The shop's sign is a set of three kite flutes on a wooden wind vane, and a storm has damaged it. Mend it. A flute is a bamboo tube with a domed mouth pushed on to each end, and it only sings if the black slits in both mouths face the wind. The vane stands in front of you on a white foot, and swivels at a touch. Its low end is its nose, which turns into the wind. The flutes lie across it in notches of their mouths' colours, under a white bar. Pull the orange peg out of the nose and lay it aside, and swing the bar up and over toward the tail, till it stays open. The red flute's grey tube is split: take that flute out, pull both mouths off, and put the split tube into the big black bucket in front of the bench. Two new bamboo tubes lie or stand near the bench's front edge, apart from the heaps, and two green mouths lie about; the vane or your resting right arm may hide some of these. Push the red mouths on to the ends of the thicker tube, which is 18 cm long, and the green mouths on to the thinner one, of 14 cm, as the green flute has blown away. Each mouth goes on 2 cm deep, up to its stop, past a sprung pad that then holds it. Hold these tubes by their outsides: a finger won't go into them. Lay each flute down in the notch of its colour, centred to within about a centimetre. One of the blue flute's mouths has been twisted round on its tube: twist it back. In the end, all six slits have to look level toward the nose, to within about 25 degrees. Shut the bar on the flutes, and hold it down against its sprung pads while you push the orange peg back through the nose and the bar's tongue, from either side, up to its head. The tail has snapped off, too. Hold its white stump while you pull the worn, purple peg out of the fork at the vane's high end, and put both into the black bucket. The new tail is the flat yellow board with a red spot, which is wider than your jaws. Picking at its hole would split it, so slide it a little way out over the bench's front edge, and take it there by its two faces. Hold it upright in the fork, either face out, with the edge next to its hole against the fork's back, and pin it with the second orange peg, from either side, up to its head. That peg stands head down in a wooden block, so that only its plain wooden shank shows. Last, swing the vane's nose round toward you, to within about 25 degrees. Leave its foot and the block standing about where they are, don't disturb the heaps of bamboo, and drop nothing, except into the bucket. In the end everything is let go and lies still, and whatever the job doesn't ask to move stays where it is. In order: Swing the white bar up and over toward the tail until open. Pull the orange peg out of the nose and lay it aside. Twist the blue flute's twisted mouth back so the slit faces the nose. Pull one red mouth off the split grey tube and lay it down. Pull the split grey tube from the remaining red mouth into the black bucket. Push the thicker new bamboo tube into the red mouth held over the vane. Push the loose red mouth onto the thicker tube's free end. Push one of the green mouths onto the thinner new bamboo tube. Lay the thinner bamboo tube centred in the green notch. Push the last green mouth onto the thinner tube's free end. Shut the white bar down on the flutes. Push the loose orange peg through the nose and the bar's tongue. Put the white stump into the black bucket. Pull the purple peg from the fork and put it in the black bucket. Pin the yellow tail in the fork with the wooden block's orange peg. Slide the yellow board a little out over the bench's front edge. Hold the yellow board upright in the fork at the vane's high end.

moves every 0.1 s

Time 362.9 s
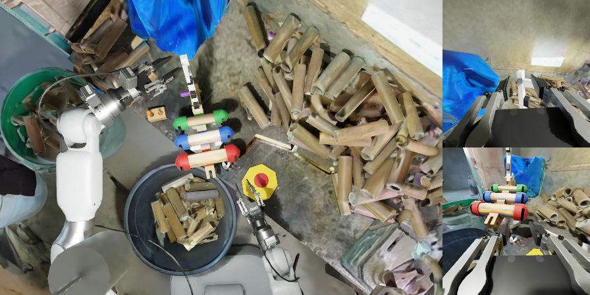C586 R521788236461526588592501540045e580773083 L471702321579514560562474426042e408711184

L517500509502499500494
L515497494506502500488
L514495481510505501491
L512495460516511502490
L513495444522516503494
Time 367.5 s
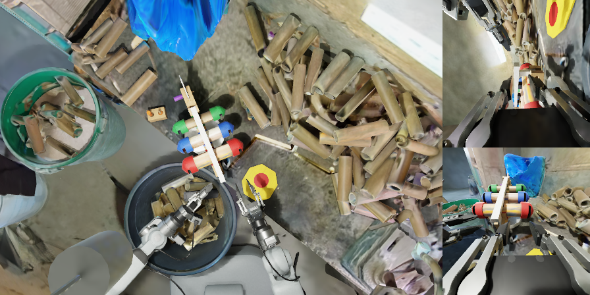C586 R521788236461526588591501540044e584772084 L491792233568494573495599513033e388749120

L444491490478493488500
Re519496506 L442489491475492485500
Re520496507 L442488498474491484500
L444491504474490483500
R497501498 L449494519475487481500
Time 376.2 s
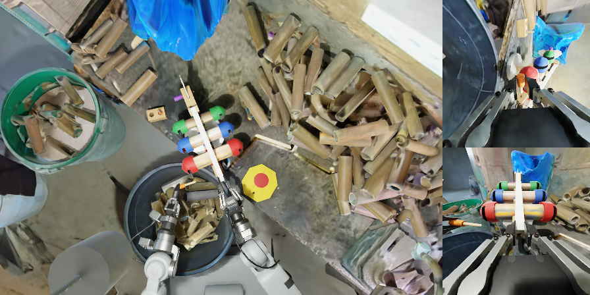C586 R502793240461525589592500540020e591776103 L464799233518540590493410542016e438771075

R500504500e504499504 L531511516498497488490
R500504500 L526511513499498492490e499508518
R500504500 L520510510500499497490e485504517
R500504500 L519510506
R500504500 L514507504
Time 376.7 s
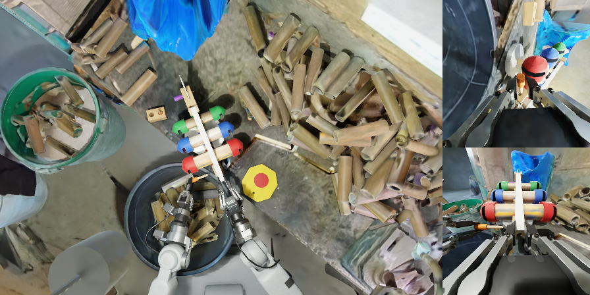C586 R502793240461525589592500540020e592776104 L474803238519539590483411542016e439775082

R500504500 L509504503e486500510
R500504500 L505502501e484499508
R500504500 L503501500
R500504500 L501501500
R500504500
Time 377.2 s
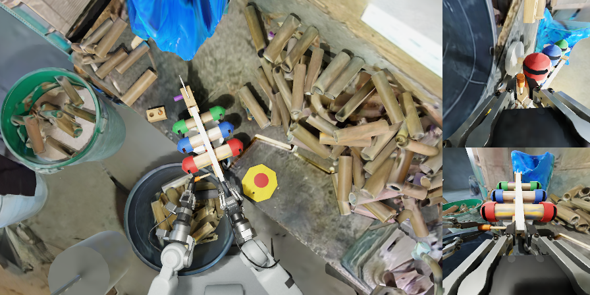C586 R502793240461525589592500540020e592776104 L476804239520539590483411542016e435775085

R500504500
R500504500
R500504500
R500504500
R500504500
R500503499 L503501501499499500490
R500501499 L506501502499498501490
L509500503e494502510
L509500502500499501490e489501512
L507500502
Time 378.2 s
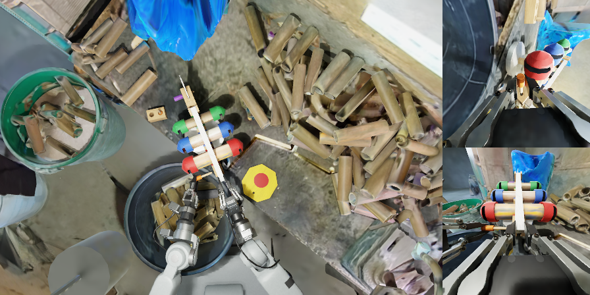C586 R502793240461525589592500540020e592776104 L478804240516541590484411543016e434776088

L508499502
L507500503
L507500503e492500511
L507500502e489500512
L507499503
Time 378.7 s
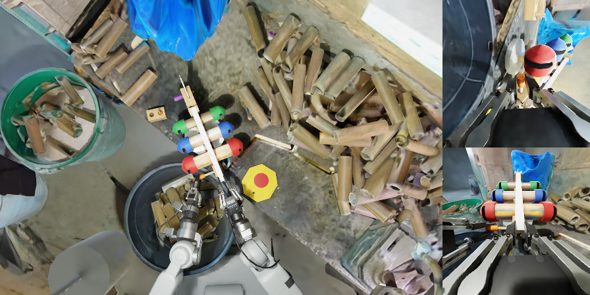C586 R502793240461525589592500540020e592776104 L481804241516540590484411543016e431776092

L508500502
L507500502
L508500502
L507500502e497501508
L507500502e497501509
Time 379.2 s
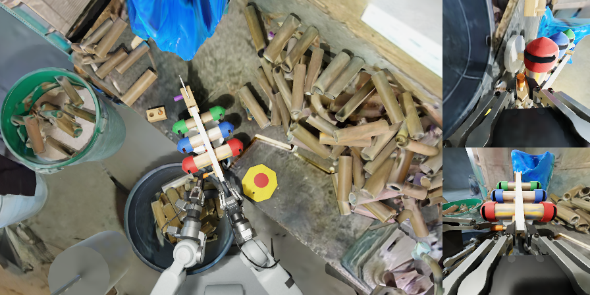C586 R502793240461525589592500540020e592776104 L484804243516540590484411543016e432777094

L508500502
L507500502
L508500502
L508500502
L508500502
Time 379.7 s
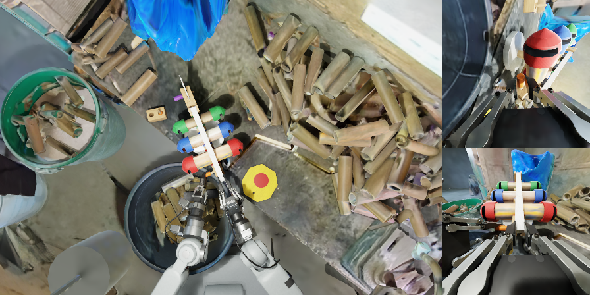C586 R502793240461525589592500540020e592776104 L487804244516540590484411543016e433778096

L508500502
L508500502
L508500502
L508500502
L508500502e501501507
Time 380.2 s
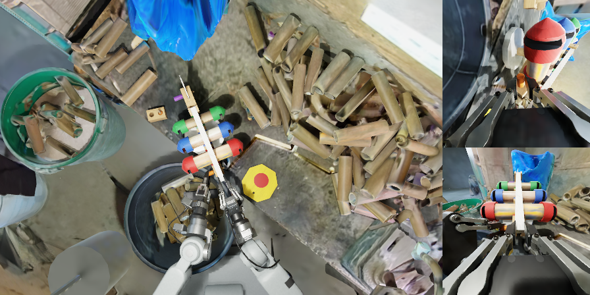C586 R502793240461525589592500540020e592776104 L490804245516540590484411543016e435778098

L506500501e499501506
L504499500
L503499500
L503499500
L503499500
L503499500
L503499500
L503499500
L502500500
L501500500
R500500500
L500500500
R500499500 L500500500500500500517
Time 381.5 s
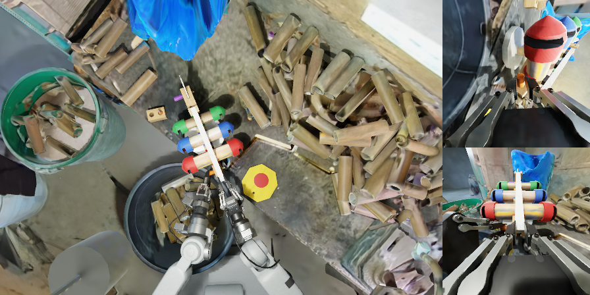C586 R502793240461526589592500540020e592776104 L490804245516540590484411543017e434778100

L500500500500500500517
R500499500500500500517 L500500500500500500514
R500499500500500500517
R500499500500500500514
R500496501
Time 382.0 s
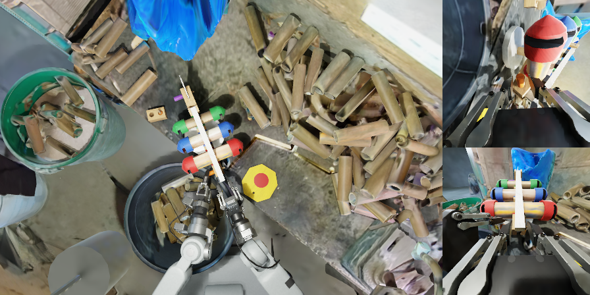C586 R502794240461527588592500540035e592776104 L490804245516540590484411543032e434778100

R500496501
R500497501
R499498501
R501496497
R503493494
R503486493 L498498494
R504479494 L497496489
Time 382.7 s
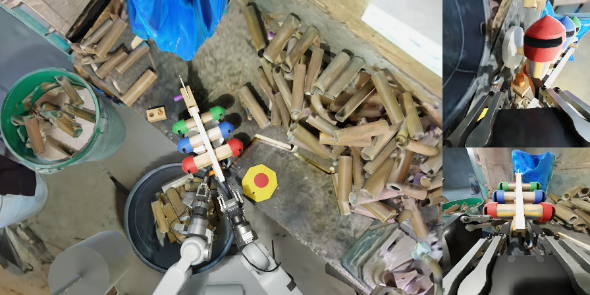C586 R502791238461527588591500541035e593775103 L491804245516540590484411543032e434778099

R499470507 L490487480
R494466520 L484479475499500499500
R486463538505501502500 L475465476498501498505
R482465549507501503500 L469454478498502496505e480486476
R479474555506500502500 L464446489499502496500e483489484
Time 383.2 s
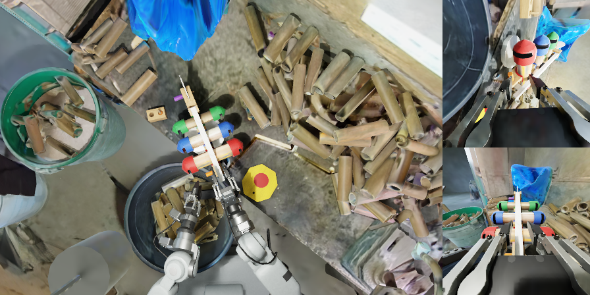C586 R497774253461521590592500540035e585779117 L480790233520544588482414547036e424773091

R477476558505500502500 L463448496498502496500
R476478559503500501500e480498564 L464454518498502497500
R475479559e483491567 L466460537499502497500
R476479560500500499500 L466465552499501497500e495508558
R475481560497500498500 L466471558498501497500e498505565
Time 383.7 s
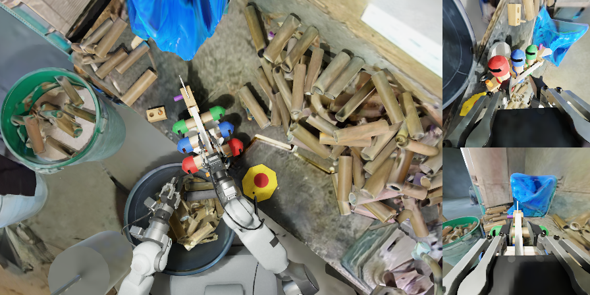C586 R483763282460518590592500540035e572776147 L465772246528547583478419554036e417772105

R475488561494500497500e476474567 L470474562498501496500
R477489562493500497500e479465568 L471479563497501496500
R479499560492500495516 L479492564497501497500
R478507556490501495516 L485501566497501497500
R484511541491501496516 L496514565495502496500
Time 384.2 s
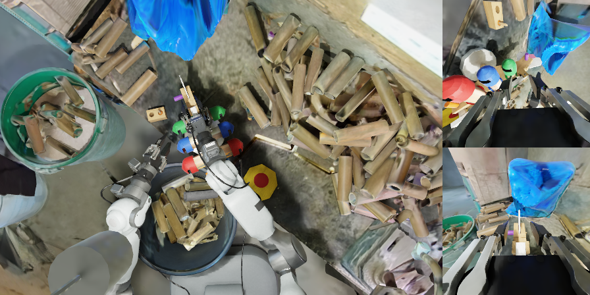C586 R471762309462533586591500540050e558761175 L455767277535549580475423559036e418769136

R491510529494500497508e494469532 L499519565495502496500e521488556
R498508515497500498500e508479521 L501521563496502496500e523486553
R503504506 L501521560495501496500
L499517545496500497500
Re510492507 L500511531497501497500
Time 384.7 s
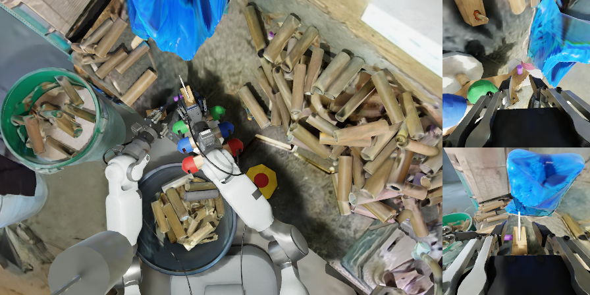C586 R469764314462538585591501540056e557754183 L455775304540552575472428564036e425762160

Re510492507 L500506514
R501498502 L499502505
hold
hold
hold
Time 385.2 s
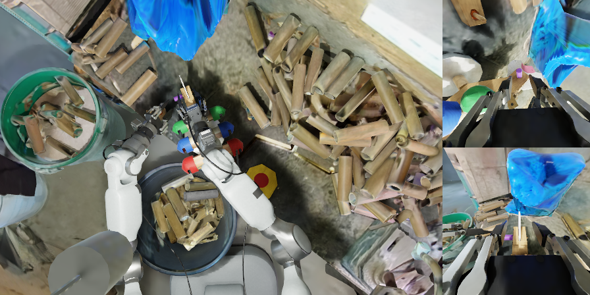C586 R469764315462538585591500541056e559752184 L455777306541552575472430565036e426760163

hold
hold
hold
hold
R499502503 L501501502
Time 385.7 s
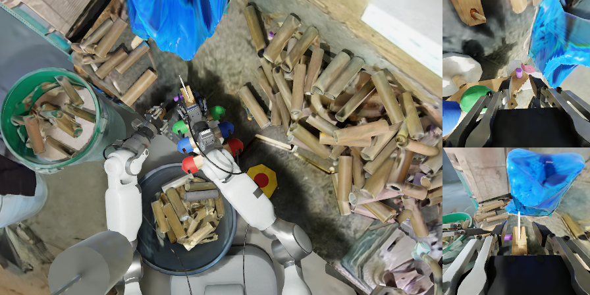C586 R469764315463537585592500540056e559751185 L455777306541552575472430565036e426760163

R498503506 L502502504
R495506511500501500485 L505506507
R492508515500501500485e495481515 L506508510
R491511516499500500478e495477517 L508511512
R496510519500500498486 L508511513
